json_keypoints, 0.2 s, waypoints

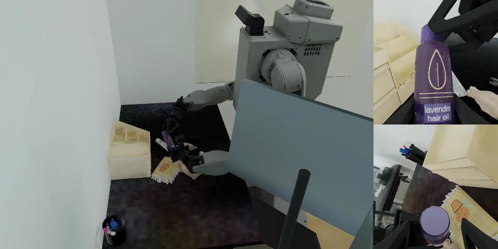R 505 -16 173, 49 80 -36, 32 -54 -78, 57. L 483 41 124, 48 -87 -12, -87 -48 -3, 38. Camera 532 1340 1154, -8 -82 -56, -100 10 0
{"right": {"points": [446.7, -111.7, 216.0, 493.3, 4.6, 202.9, 517.5, -37.0, 143.3]}, "left": {"points": [424.5, 144.7, 138.5, 457.2, 26.7, 122.9, 507.8, 54.7, 124.4]}}

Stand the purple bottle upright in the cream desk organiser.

{"right": {"points": [449.3, -104.7, 215.6, 495.3, 12.0, 202.7, 520.0, -30.1, 142.5]}, "left": {"points": [424.6, 144.6, 138.7, 473.9, 35.8, 123.4, 491.4, 45.5, 124.0]}}
